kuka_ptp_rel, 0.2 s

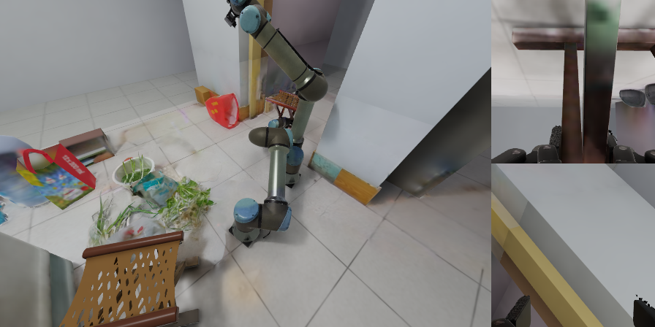R joints -63 -88 -53 -91 20 93, 549 -391 845, 62 -73 -27, 68 34 65, 87. L joints -149 -156 -60 16 56 12, 251 -720 155, -6 -96 -27, 100 -6 0, 36. Camera -235 538 915, 44 -55 -71, -78 -62 0

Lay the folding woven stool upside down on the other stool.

L: PTP_REL {A1 0.00, A2 1.03, A3 -0.21, A4 -0.94, A5 0.00, A6 -0.02}
L: GRIP(0.0)
